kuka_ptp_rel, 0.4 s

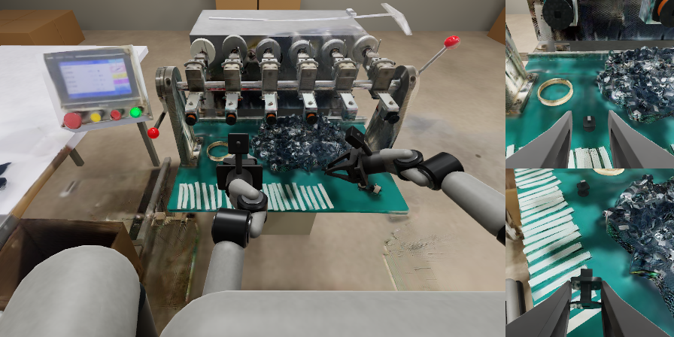R joints -10 49 -16 -100 20 9 -56, 551 -160 101, 30 79 -53, 94 -35 1, 24. L joints 32 2 -23 -139 -16 33 9, 525 87 166, 98 0 -22, 0 -100 0, 30. Torso joints 600. Base. Camera 63 58 600, 70 0 -71, 0 -100 0

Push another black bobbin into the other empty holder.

R: PTP_REL {A1 6.28, A2 7.86, A3 4.68, A4 -17.90, A5 12.49, A6 15.22, A7 22.22}
R: GRIP(18.8)
L: GRIP(29.6)
